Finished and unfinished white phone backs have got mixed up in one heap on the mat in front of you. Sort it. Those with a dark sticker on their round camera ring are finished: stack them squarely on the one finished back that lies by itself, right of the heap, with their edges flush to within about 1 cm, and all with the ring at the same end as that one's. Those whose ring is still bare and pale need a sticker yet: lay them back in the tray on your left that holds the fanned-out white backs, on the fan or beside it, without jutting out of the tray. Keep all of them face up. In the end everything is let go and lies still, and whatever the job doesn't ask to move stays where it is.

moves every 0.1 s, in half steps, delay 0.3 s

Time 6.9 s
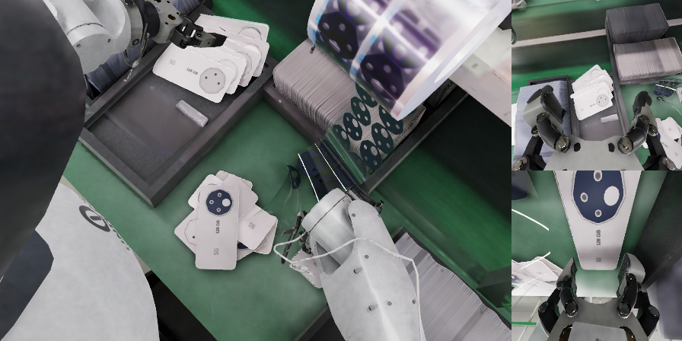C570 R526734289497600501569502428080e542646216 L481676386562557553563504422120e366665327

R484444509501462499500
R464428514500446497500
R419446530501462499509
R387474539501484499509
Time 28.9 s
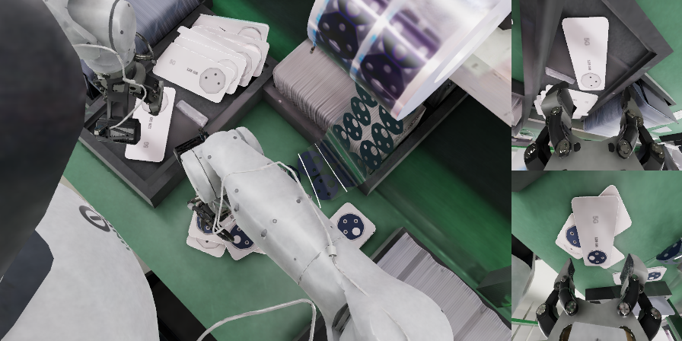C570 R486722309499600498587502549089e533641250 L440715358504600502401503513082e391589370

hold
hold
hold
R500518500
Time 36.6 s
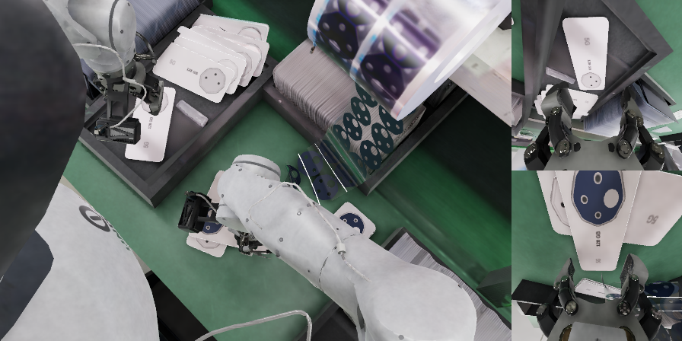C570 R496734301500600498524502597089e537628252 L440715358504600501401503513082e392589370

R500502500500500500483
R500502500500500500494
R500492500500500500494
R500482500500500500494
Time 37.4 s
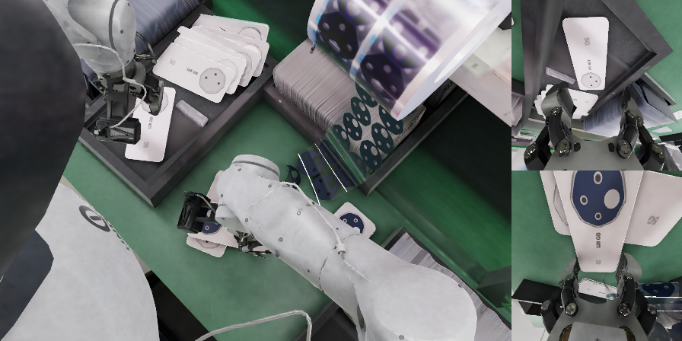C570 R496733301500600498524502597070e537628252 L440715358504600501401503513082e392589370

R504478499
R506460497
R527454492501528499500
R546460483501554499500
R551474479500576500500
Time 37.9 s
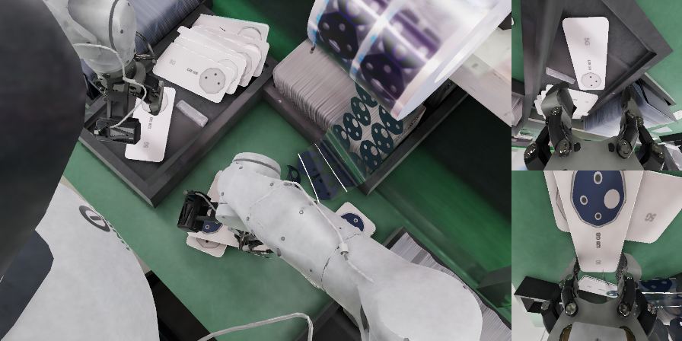C570 R496730300500600497525502597070e538627251 L440715358504600501401503513082e392589370

R542486481500588500500
R538496482500590500500e516536443
R535500482500590503500e513540443
R531502480500594503500
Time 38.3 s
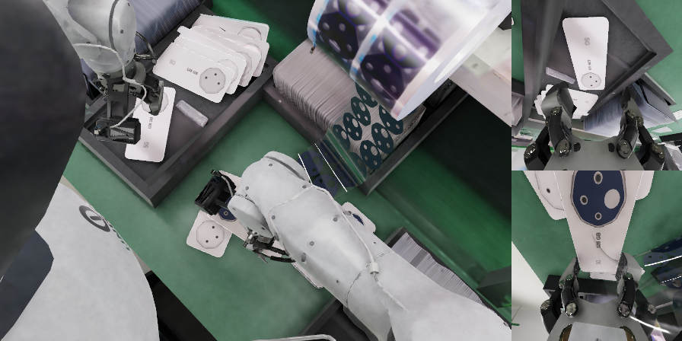C570 R503724298500600498556501583070e543624245 L440715358504600501401503513082e392589370

R534502481499592501500
R534502481500590503500
R538502482501592501500
R536504484500586500500
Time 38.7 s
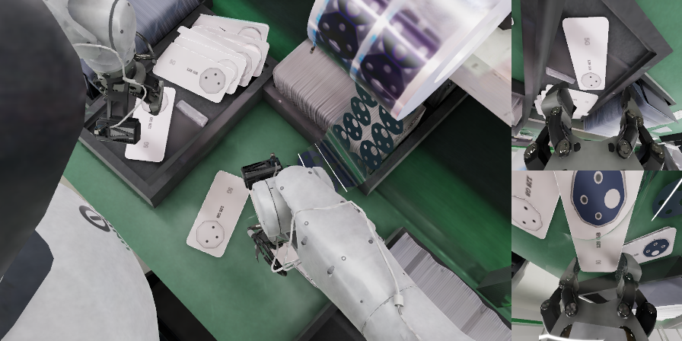C570 R510723295499600498598501522070e546630233 L440715358504600501401503513082e392589370

R531506483500578500500
R533510483501554501500e491536457
R535514482501534501500e494528460
R532528482499532501500
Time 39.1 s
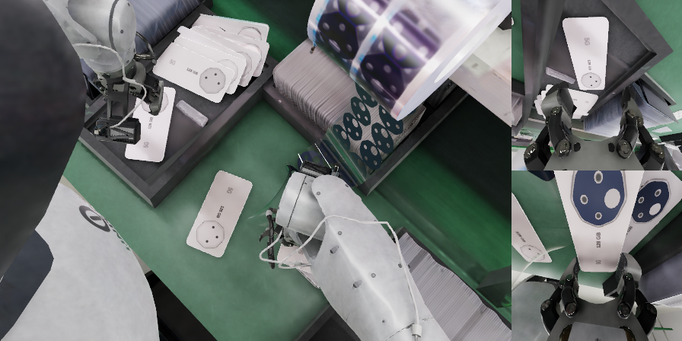C570 R517723293498600499594501465070e546634225 L440715358504600501401503513082e392589370

R529540485499534501500
R518538490499524501500
R506530492500514500500
R499514499
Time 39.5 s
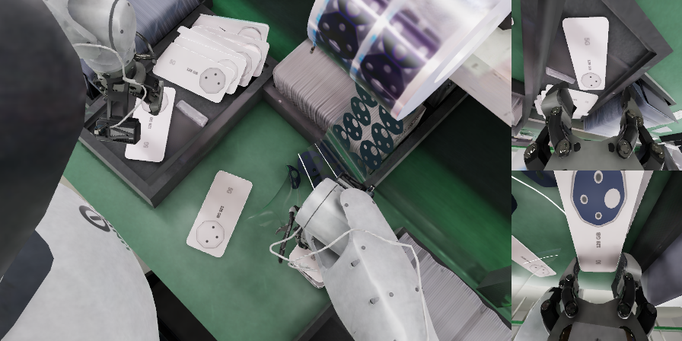C570 R525727291498600501576502436070e545640218 L440715358504600501401503513082e392589370

R496506498
hold
hold
R500500500500500500514
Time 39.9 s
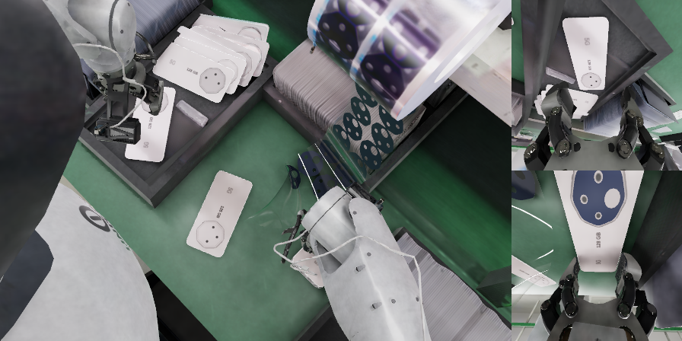C570 R526732290498600501570502429070e543644216 L440715358504600501401503513082e392589370

R500502500500500500512
R499500501500500500509 L515502481500504500508
R499498501 L530502462500506500508e551494497
R500480500501490499500 L555502429500512500506e580498496
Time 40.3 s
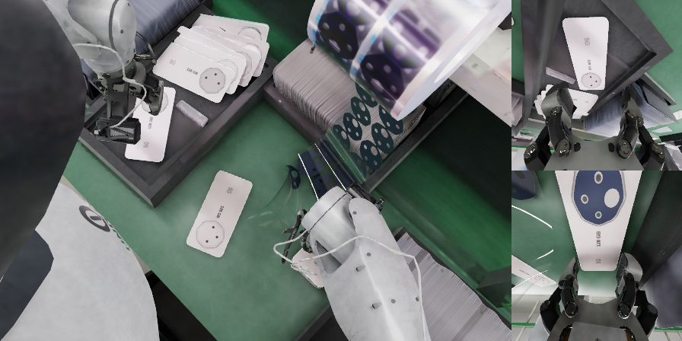C570 R526732290498600501570502429076e543644216 L440715358504600501401503513082e393589370

R500464500503480497500 L568504414501516501500
R505432503509458489500 L582510394500518500500
R505410503514440482500 L587516390500520500500
R507394499519462480500 L590526387499520499500
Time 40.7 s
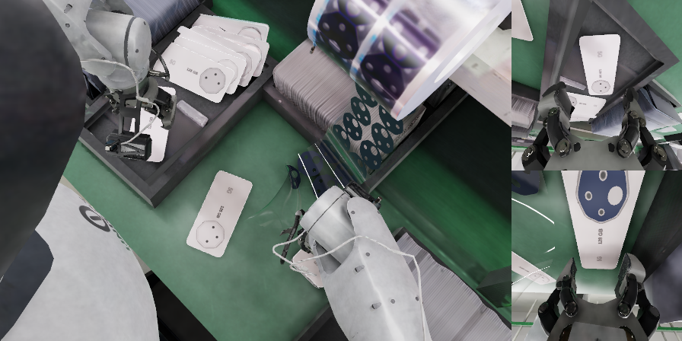C570 R526730289498600501573502432081e544642216 L448715349503600502402503518089e403589369

R510392493524490479500e510462440 L589532390499518499500
R527416465524500481500e498474405 L581542398499516499500
R539442438522498483500 L574548409500516500500
R543476432513500488500 L553544433500512500500
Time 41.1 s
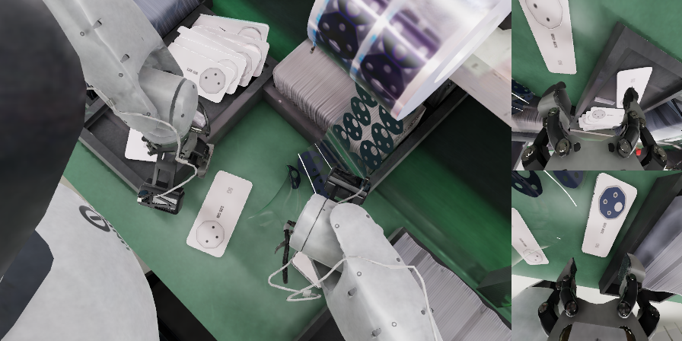C570 R526712289508599512589498455081e548631209 L464719328503600501405503530090e425595364

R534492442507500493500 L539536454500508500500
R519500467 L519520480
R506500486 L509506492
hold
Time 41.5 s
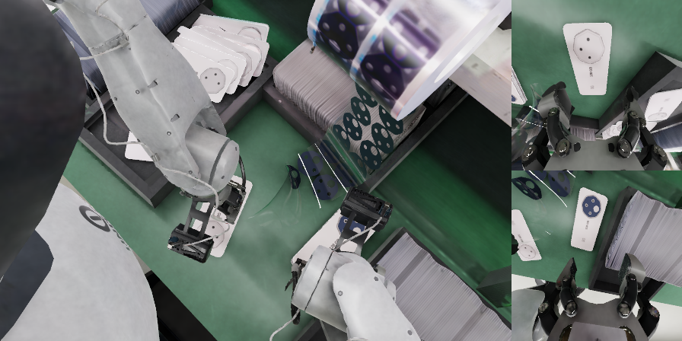C570 R533702279518595526589495455081e546626191 L476727312503600501408503539090e441605355

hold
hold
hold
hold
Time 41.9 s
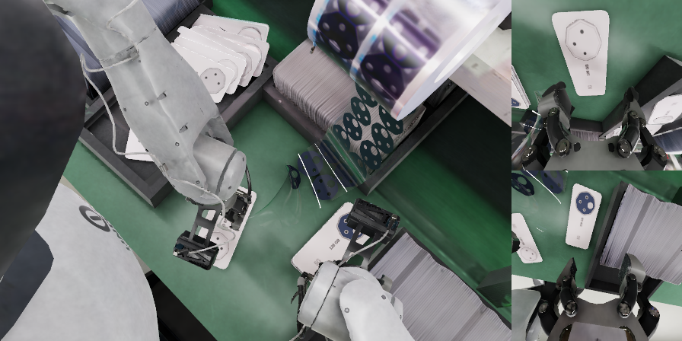C570 R535702276519595526589495454081e545625187 L478729310503600501408503540090e443607353

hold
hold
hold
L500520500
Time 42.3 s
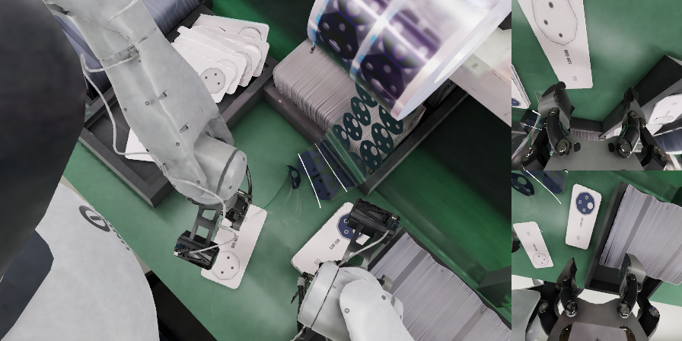C570 R535702276519595526589495455081e545625187 L478729310503600501408503540090e443607353

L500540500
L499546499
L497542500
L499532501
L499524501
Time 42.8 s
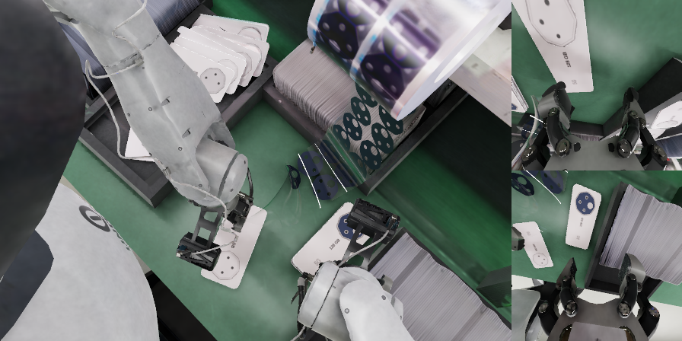C570 R535702276519595526589495455081e545625187 L478733310503600501408503540090e444610352

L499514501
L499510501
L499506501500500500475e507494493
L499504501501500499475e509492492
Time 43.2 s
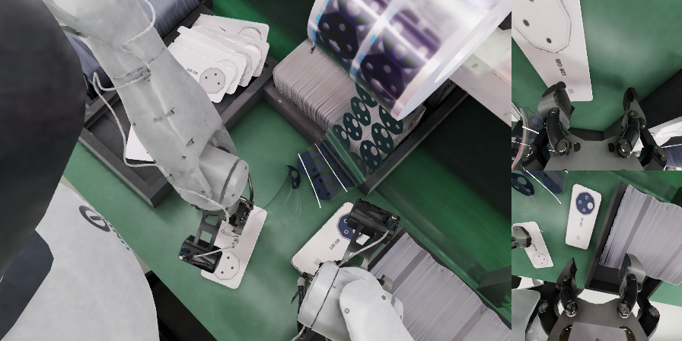C570 R535702276519595526589495455081e545625187 L478738310503600500408503540090e445615350

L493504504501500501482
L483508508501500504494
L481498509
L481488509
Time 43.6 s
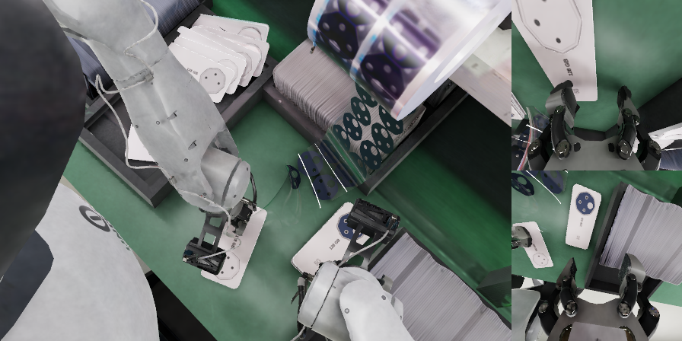C570 R535702276519595526589495455081e545625187 L481739309506600500408505539069e446614349

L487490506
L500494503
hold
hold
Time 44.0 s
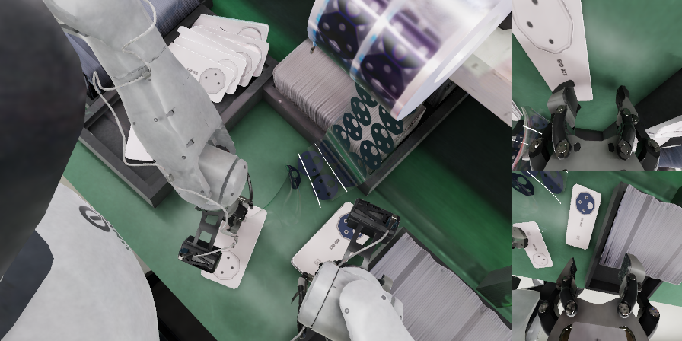C570 R535702276519595526589495455081e545625187 L478738310503600500408503539065e445613350

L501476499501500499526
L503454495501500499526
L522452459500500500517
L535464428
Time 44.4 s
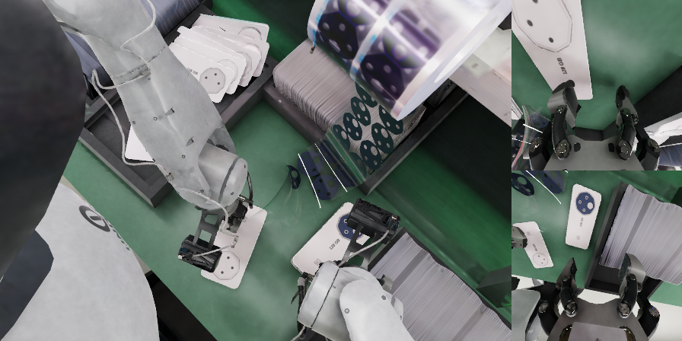C570 R535702276519595526589495455081e545625187 L478737310503600500408503539069e446612350

L538482423
L531496442
L516502470
L506500489
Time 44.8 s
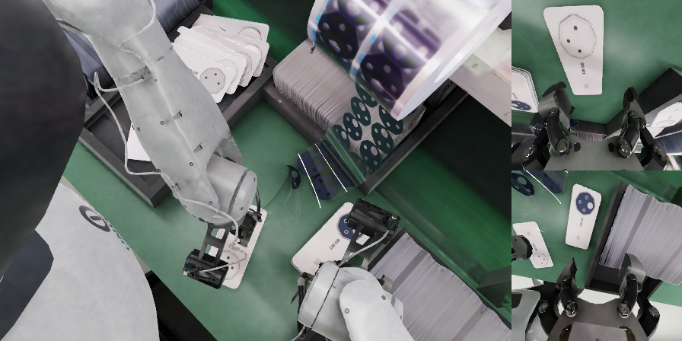C570 R535702276519595526589495455081e545625187 L482729301503600500408503539089e449609347

hold
hold
L501520501
L503540503501498499500
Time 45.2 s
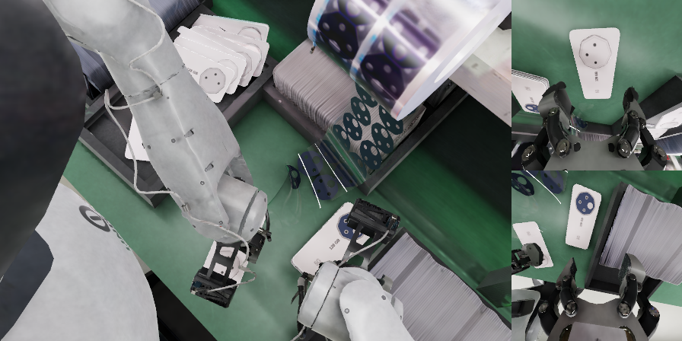C570 R535702276519595526589495455081e545625187 L485728295503600500408503539089e452610343

L499548501
L497544500
L499532499
L499524499
L500516500
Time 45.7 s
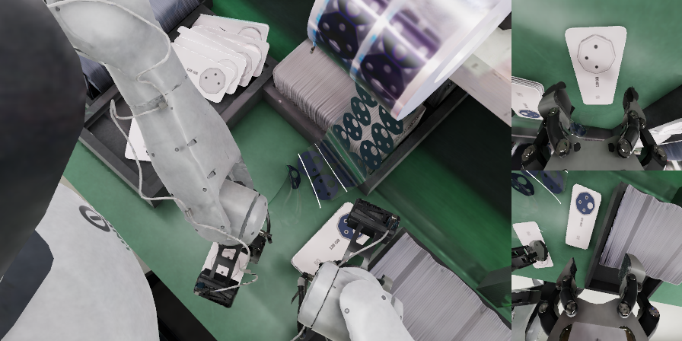C570 R535702276519595526589495455081e545625187 L486735296504600501408503539089e452615341

L499510501
L497506500500500500475
L499504499500500500475
L500504500500500500483
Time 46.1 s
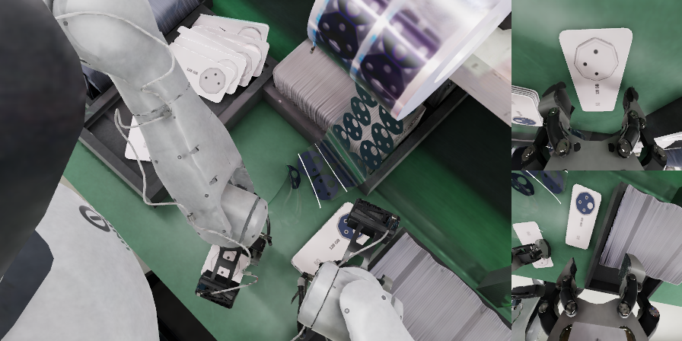C570 R535702276519595526589495455081e545625187 L486739296504600501408503538089e453618340

L497504500500500500494
L497494500500500500494
L497484500500500500494
L499486501500500500504
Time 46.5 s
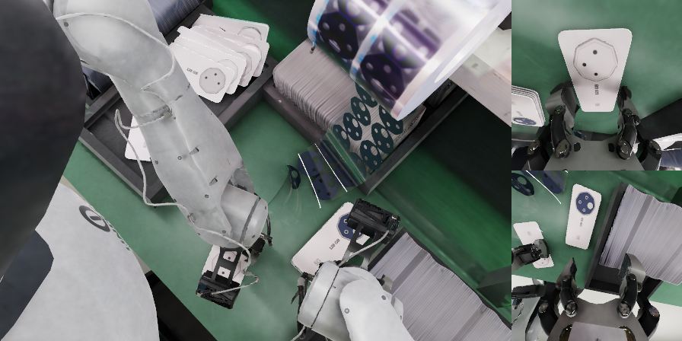C570 R535702276519595526589495455081e545625187 L486739296504600501408503538071e453618340

L501494501
hold
hold
hold
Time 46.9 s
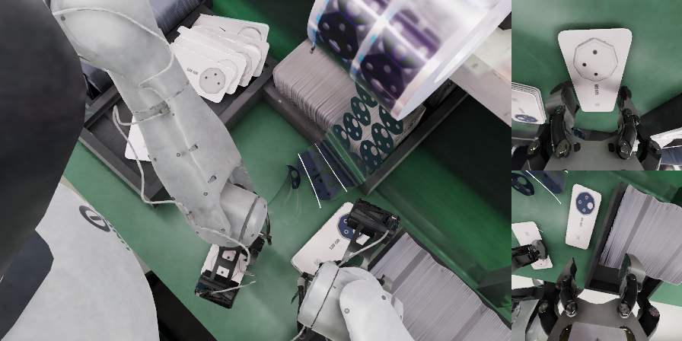C570 R535702276519595526589495455081e545625187 L486737296504600501408504538071e452616341

L499480501
L499460501
L491428516500498500500
L480406534500496500500
L455428575500490497500
L433460605500486497500
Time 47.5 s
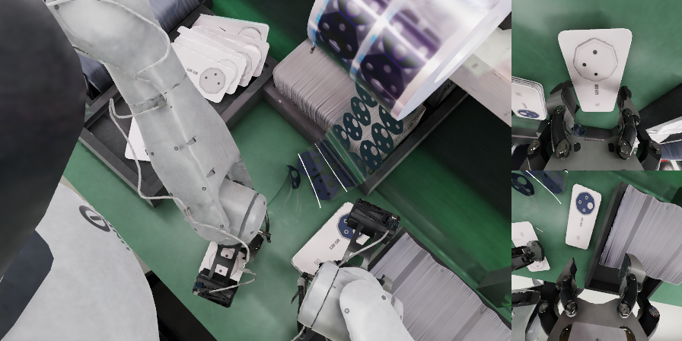C570 R535702276519595526589495455081e545625187 L485732296503600501407503538071e451612343

L411488623501482501500
L411496623501480501500
L410502621499480501500
L411502623499480501500e377484554
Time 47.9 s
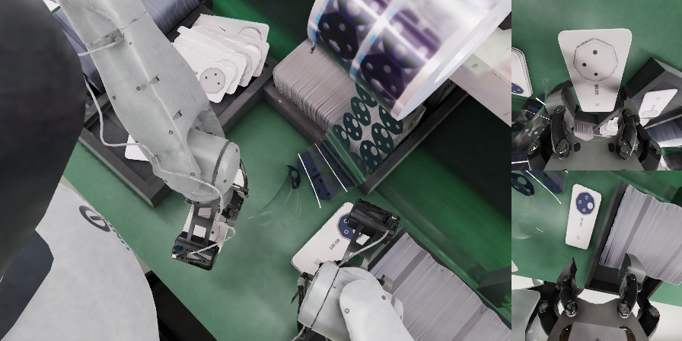C570 R535702276519595526589495455081e545625187 L477720309505600501405504532071e441601354

L414500617500482500500e383486540
L421502606500486500500
L433512590501492501500
L442522579
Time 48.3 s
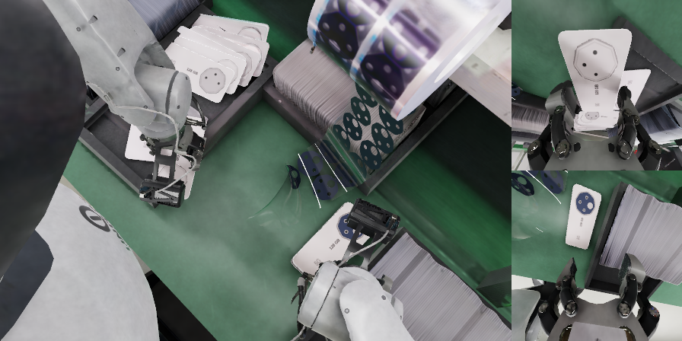C570 R535702276519595526589495455081e545625187 L458720336504600501402504519071e417595367

L462536553
L474546534
L487540512
L493530504
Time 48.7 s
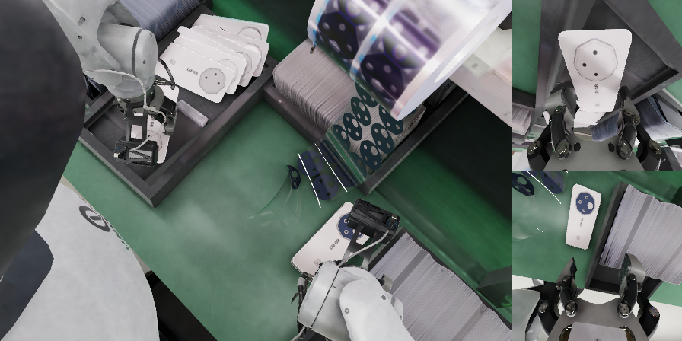C570 R535702276519595526589495455081e545625187 L447722351504600502401504515071e404594370

L499516499
L500508500
hold
hold
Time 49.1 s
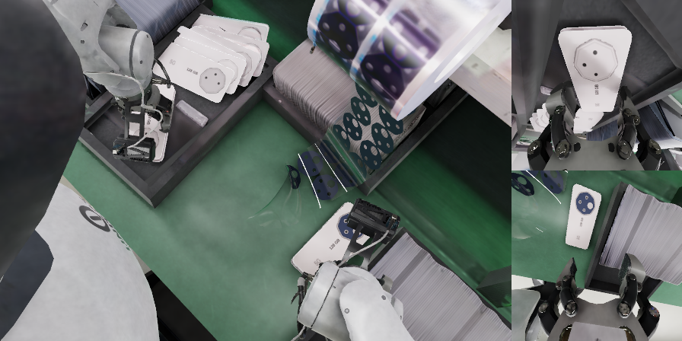C570 R535702276519595526589495455081e545625187 L444729356504600502401503514071e404598371

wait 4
L501500499499500499514
L500500500499500499512
L499498501500498500509
hold
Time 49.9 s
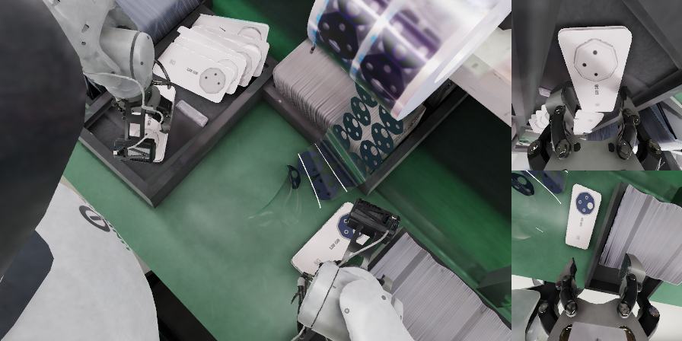C570 R535702276519595526589495455081e545625187 L444730356504600502401503514072e404598371

L499484501
L500472500
L500450500
L499436499
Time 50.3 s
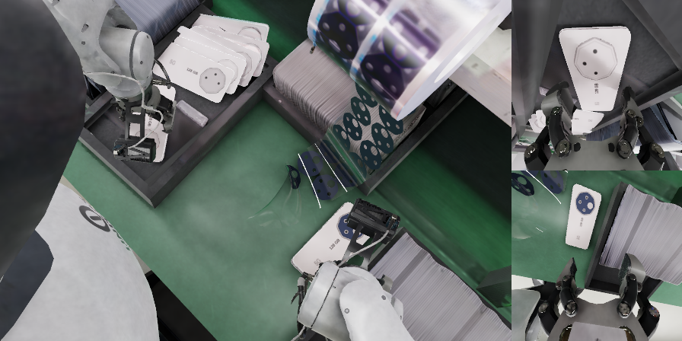C570 R535702276519595526589495455081e545625187 L444729356504600502401504514081e404598370

L501438499
L500448500
L497472500
L497490497
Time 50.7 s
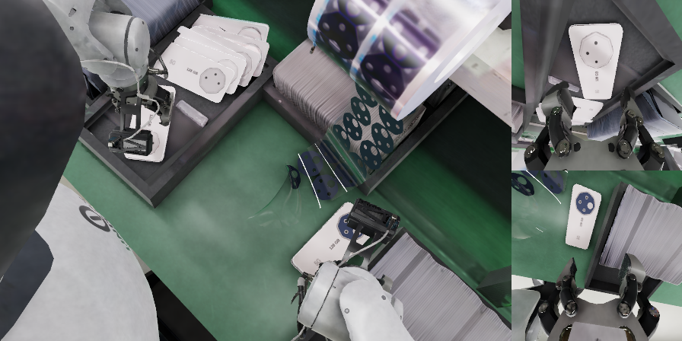C570 R535702276519595526589495455081e545625187 L444720356504600502401504514081e400592370

L496500496
L496502498
hold
hold
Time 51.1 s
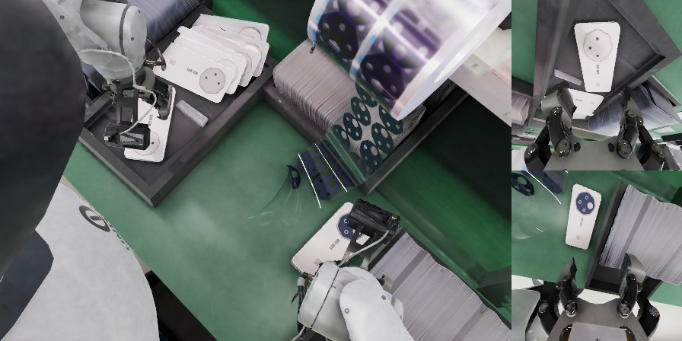C570 R535702276519595526589495455081e545625187 L445715356504600502401504514081e397588369

hold
hold
hold
hold
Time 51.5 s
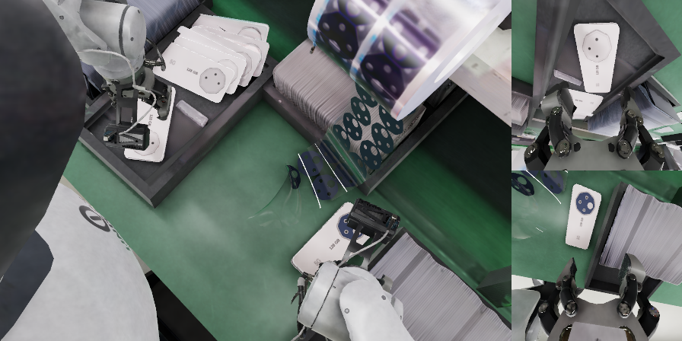C570 R535702276519595526589495455081e545625187 L444715356504600502401504514081e397588369

hold
hold
hold
hold
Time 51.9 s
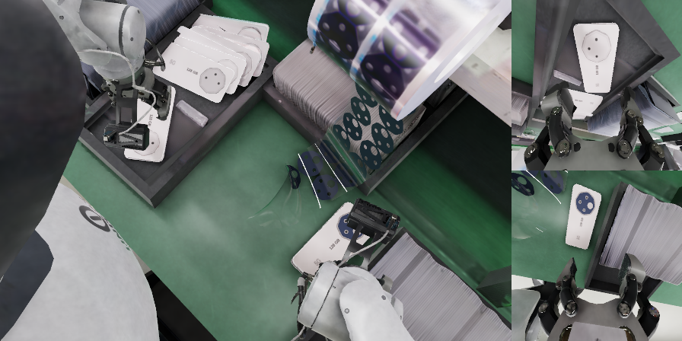C570 R535702276519595526589495455081e545625187 L444715356504600502401504513081e397588369

hold
hold
hold
hold
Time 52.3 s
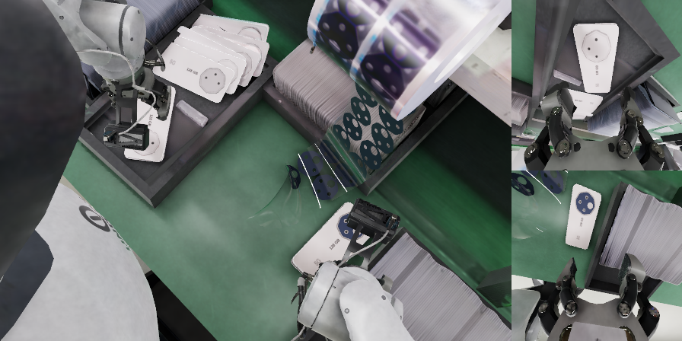C570 R535702276519595526589495455081e545625187 L444715356504600502401504513081e397588369

done
